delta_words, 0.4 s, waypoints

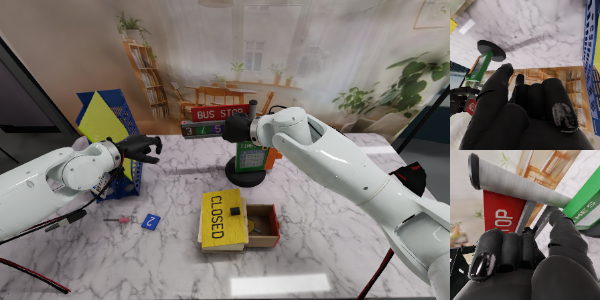R 43 433 515, 9 77 63, 97 8 -24, 54, tips 4 -103 205, 11 -172 203, -3 -121 122, 12 -123 89, 27 -118 103. L -227 495 435, 69 72 12, -18 2 98, 20, tips -10 123 214, -17 150 198, -22 118 121, -8 119 114, 8 117 107. Camera 704, 0 73 68, 100 0 0

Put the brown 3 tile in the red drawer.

R right 0 open 3t500500500i500500500 L right 30 up 39 away 34 tipaway 1 ccw 1 tipright 10 open 4t501501500i500500500m500500500
